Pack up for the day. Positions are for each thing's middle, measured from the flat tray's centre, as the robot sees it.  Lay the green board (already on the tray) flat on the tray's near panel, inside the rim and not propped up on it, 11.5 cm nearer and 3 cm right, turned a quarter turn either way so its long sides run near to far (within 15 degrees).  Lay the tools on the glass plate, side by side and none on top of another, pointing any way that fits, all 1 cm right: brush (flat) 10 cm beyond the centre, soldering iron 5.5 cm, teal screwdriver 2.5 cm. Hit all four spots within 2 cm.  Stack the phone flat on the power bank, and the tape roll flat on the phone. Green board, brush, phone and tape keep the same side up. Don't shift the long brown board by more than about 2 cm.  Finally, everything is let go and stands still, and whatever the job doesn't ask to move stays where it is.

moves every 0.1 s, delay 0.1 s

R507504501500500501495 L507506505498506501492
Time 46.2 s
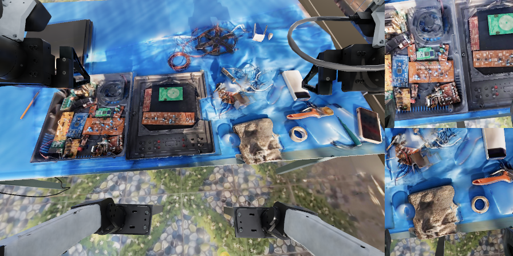C565 R568565306501589546600500499098 L432564308501589545600500496098

R514508503500500502495 L514511510497512502492
R528515505499501502500 L525522520495521502495
R538519507499501502500 L533529527494529502500
R551527509497501502500 L541538533492538502500
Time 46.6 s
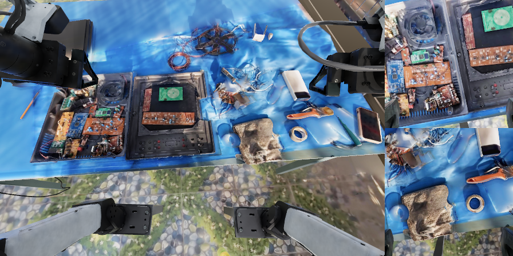C565 R575568306502590544600500495094 L436569312505591541599501485091

R558531510497501502500 L547543537492544502500
R562534510497500501500 L550546540493548502500
R563534510497500501500 L552546540495551502500
R563533510497500501500 L549542542497551505500
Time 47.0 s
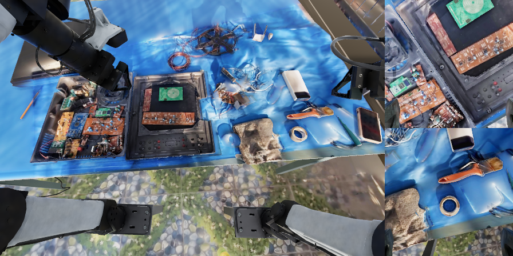C565 R597579309504592539599501487094 L449585324516596524584499446091

R565532510498501501500 L547537545500551508500
R569526512499502499500 L544535547502551509500
R572521512500502497500 L540536547502550510500
R574521511498503495500 L534538540501545509500
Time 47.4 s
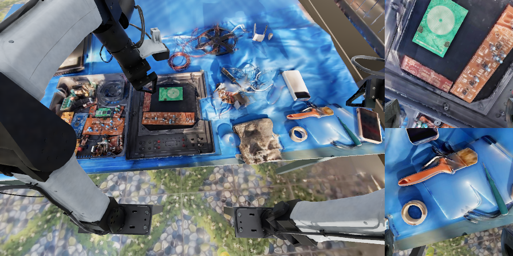C565 R619594311503595532598504481094 L463602339517598508548499412091

R577523509497504495500 L530539534501540506500
R577524507496504494500 L522538524501530504500
R576525506496505495500 L517537518502523502500
R564528504496504496500 L511532511502515500500
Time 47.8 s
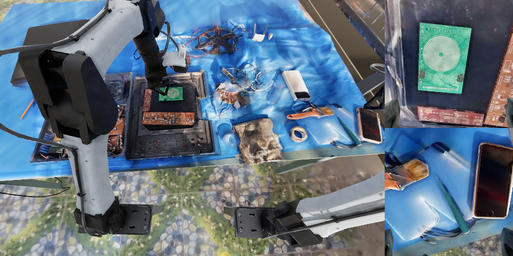C565 R644605314506596527597501474094 L472617348512599499513498401091

R554531504497503497500 L508529507501509499500
R537533503498502497500 L505526500499505498500
R527534502 L505525497498503497500
R516529503 L505518496497502497500
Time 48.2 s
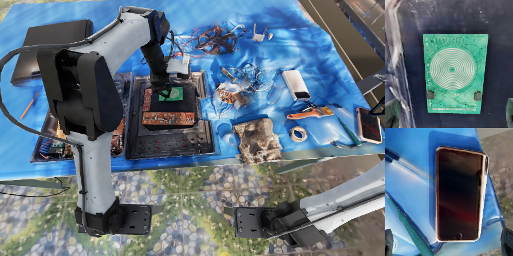C565 R659618315509597523596498470094 L473625351512599502506501400091

R506531500500500500500 L505510497498502497500
R499530500500500503500 L506505499498502497500
R496526502501499504500 L506505499498502497500
R497516502501499503500 L506505499499502497500
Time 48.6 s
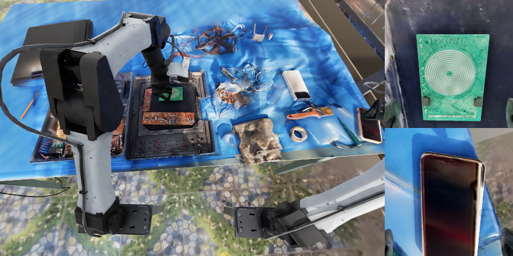C565 R662626317511597523595497470094 L473627351512599501506500400091

R497511502501499503500 L506504499499502497500
R498507502 L506504499499502497500
R498507503 L506504499499502497500
R498507502 L506503499499502497500
R499507502 L506504499499502497500
R498507503 L506504499499502497500
R499507503 L506504499499502497500
R499506502 L506504499499502497500
R499506503 L506504499499502497500
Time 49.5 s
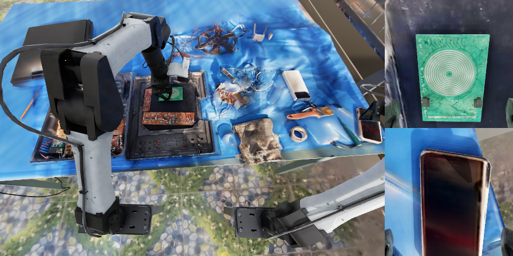C565 R661628316510597523595498470094 L473628351512599501506500400091

R499505503 L505504498498502497500
R499505503 L503504498
R499505503 L502503499
R499505503
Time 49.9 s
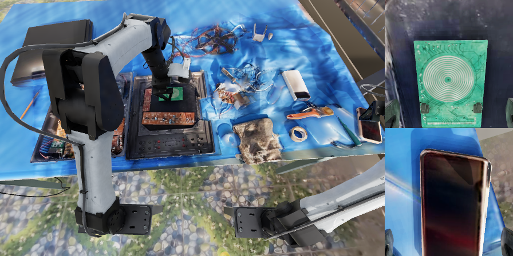C565 R661628316509597523595498470094 L474628351514599500504499400091

R499504502
hold
R501498501
R501498501
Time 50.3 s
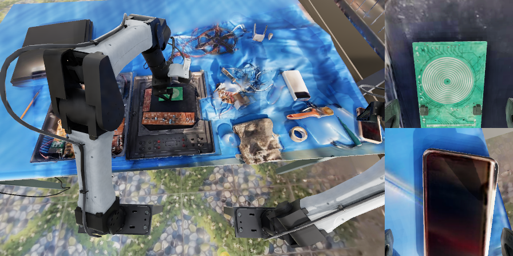C565 R661630317507597524596500471094 L474629351515599499504499400091

R502499500 L500498501
R502498500 L500497502
R502498500 L500497502
R502498500 L500497502
R502498500 L500497502
R502498500 L500497502
R502499500 L500497502
R503500498500502499500 L501500502
R505502497500504499500 L502503501
R507503494500506499500 L502505500
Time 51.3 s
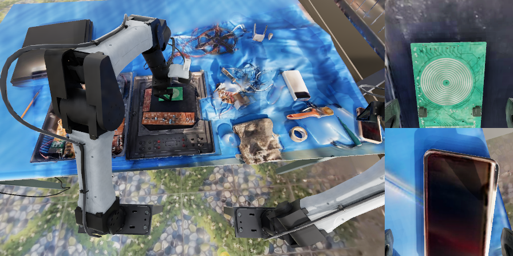C565 R661630317508597524596500471094 L475629350515599499504498400091

R506505492499507500500 L502507499499500501500
R504508490498507501500 L502510497
R502510491497507501500 L502512496
R501513491497506501500 L503511496
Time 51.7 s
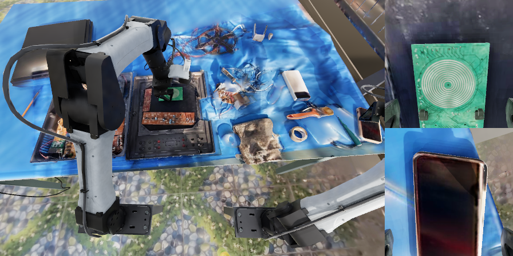C565 R663630317510596525595499468094 L475630351515599499504498400091

R501513490497506501500 L503512495
R500514490497505502500 L502513493
R500514491497505502500 L502513493
R500514492497504501500 L502512494498499502500
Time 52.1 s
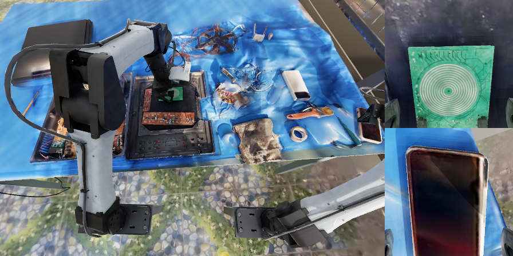C565 R663632316509597524594499466094 L475633351515599499503498400091

R499513493497504501500 L502509495
R499513493497503501500 L502511495
R499513493497503501500 L501513496
R499514493497503501500 L500513495
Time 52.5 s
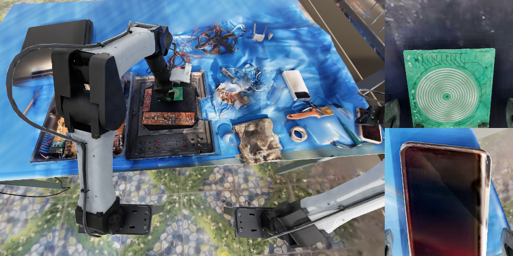C565 R663634315509597524594500466094 L475634351515599499503498400091

R499514494497503501500 L500514495
R499515494497503501500 L500516494
R500500500500500500500 L500500500500500500500
R500500500
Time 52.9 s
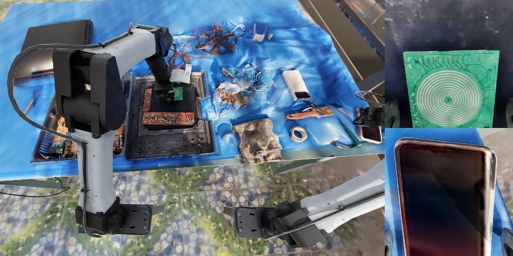C565 R663637315509597524594500466094 L475635351515599499503499400091

L500499500
hold
R500502500
R499505499
R498508499
R496510497499500502500
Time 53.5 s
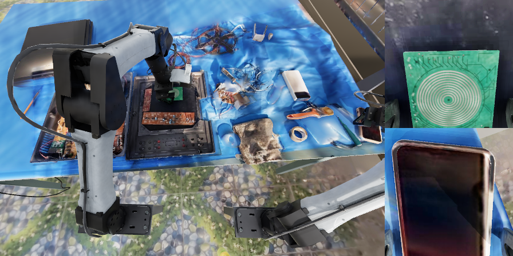C565 R663637316510596525594499466094 L475635351515599499503499400091

R494513495498500502500
R494515495497500502500
R500500500500500500500
hold
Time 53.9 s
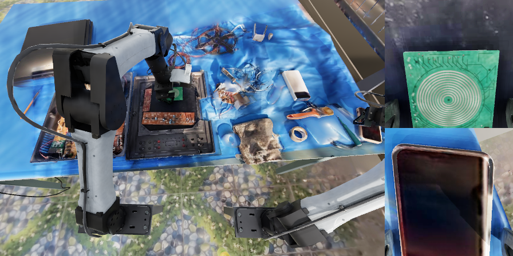C565 R664637316509596526594500466094 L475635351515599499503499400091

hold
hold
R500500500500500500460 L501499501500500500460
R500500500500500500460 L500499501501500500460
R500501500500500500460 L500500501501500500460
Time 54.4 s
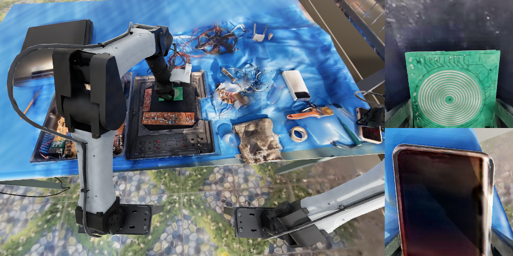C565 R664637316509596527594501466070 L475635351515599500503499400067

R500500500500500500460 L500501499500500500460
R500501500500500500460 L500501499500500500460
R500501500500500500460 L500501499499500500460
R503486501501500498490 L501485502502500500490
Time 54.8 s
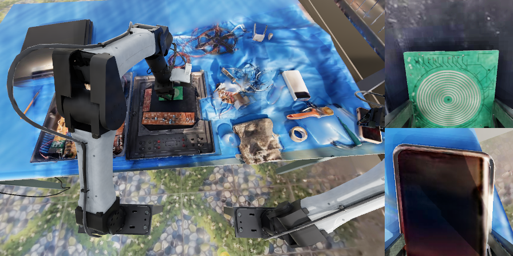C565 R664637316509596527594501466066 L475635351515599500503499400065

R505471503502500497490 L502468506504500499490
R504455503501500497490 L502451502505496500490
R506441505502500496490 L502440497506493500490
R496432516503498494490 L503442481506479501490
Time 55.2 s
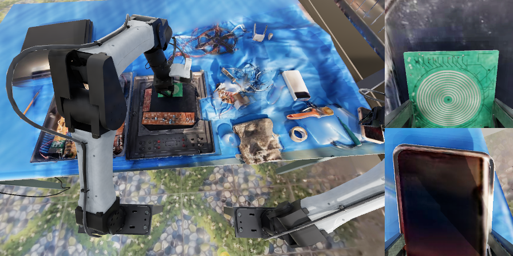C565 R662632315506597524594503466066 L475628351515599499504498400065

R482431524502496494490 L505442470508467501490
R465447536501493494490 L505457458505458501490
R454457549503490492490 L504477455502453500490
R446469553503489493490 L501493455499449500490
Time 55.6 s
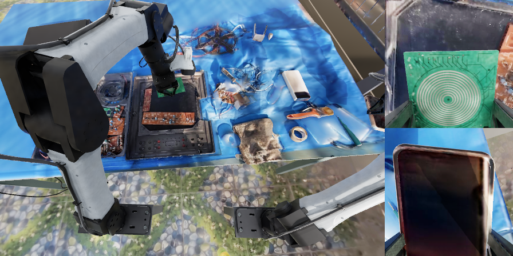C565 R655620321504597523596502472066 L478614341515599508531503405065

R443472550503490495490 L499500454498448500490
R444474547503492496490 L499498455500447500490
R444477545503492496490 L499495456501446499490
R445478544504493496490 L499496457502446499490
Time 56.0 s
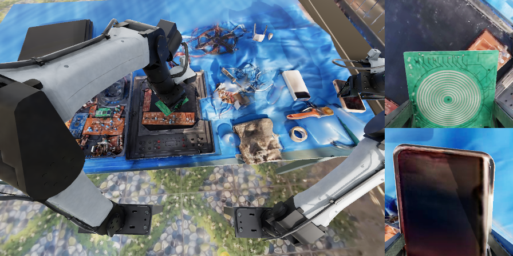C565 R636620339501597522599502487066 L481615326511599510570500429065

R445478544504493496490 L498498459502447499490
R450480542504493496490 L497503462503450500490
R456481541505494496490 L496507466503453501490
R466493535505496497490 L495517471503458502490
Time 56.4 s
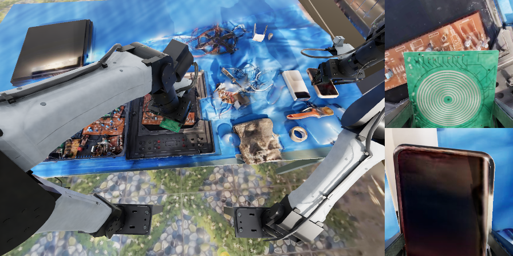C565 R616618353500597524600500500066 L484616312507599513595498468065

R472507527502498498490 L494525475503462502490
R483515519502500499490 L492528482503472502490
R490517513502500499490 L491526488503480502490
R495515505 L491520494503487501490
